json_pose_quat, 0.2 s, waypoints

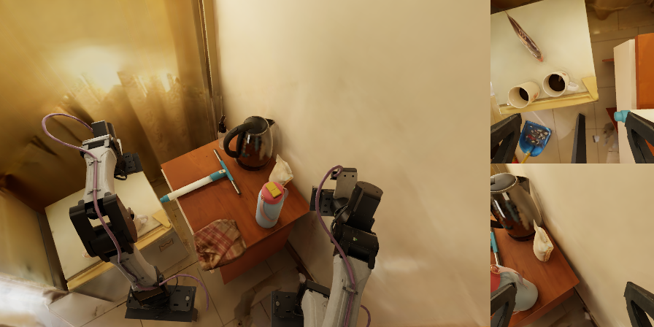R 273 -267 309, 82 3 -57, 2 -100 -2, 90. L 366 411 177, 22 21 -95, 46 -88 -9, 90. Camera -96 -27 1000, 54 1 -84, 5 -100 2
{"right": {"position": [0.273, -0.267, 0.309], "rotation": [0.015, -0.886, -0.006, -0.463], "gripper": 0.090}, "left": {"position": [0.366, 0.411, 0.177], "rotation": [0.077, -0.961, -0.228, -0.133], "gripper": 0.090}}

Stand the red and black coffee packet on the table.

{"left": {"position": [0.378, 0.440, 0.164], "rotation": [0.109, -0.943, -0.290, -0.123], "gripper": 0.070}}
